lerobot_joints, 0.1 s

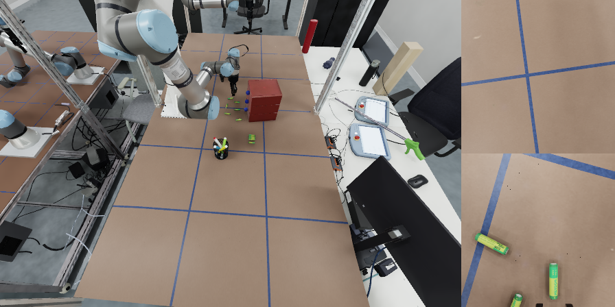R joints 20 -30 72 -90 103 -121, 369 101 53, 0 -1 -100, -28 96 0, 26. L joints -87 -85 -109 -90 -133 -3, 479 746 289, 12 2 -99, -17 -99 -4, 88. Camera 431 -1133 1009, -4 58 -82, 100 6 0
{"right_j1.pos": 20.3, "right_j2.pos": -29.8, "right_j3.pos": 71.7, "right_j4.pos": -90.1, "right_j5.pos": 103.4, "right_j6.pos": -121.1, "right_grip.pos": 30, "left_j1.pos": -87.5, "left_j2.pos": -84.8, "left_j3.pos": -109.1, "left_j4.pos": -90.5, "left_j5.pos": -133.3, "left_j6.pos": -2.9, "left_grip.pos": 100}

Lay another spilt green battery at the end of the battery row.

{"right_j1.pos": 20.0, "right_j2.pos": -29.5, "right_j3.pos": 71.3, "right_j4.pos": -89.9, "right_j5.pos": 103.2, "right_j6.pos": -120.9, "right_grip.pos": 30, "left_j1.pos": -87.5, "left_j2.pos": -84.8, "left_j3.pos": -109.1, "left_j4.pos": -90.5, "left_j5.pos": -133.3, "left_j6.pos": -2.9, "left_grip.pos": 100}
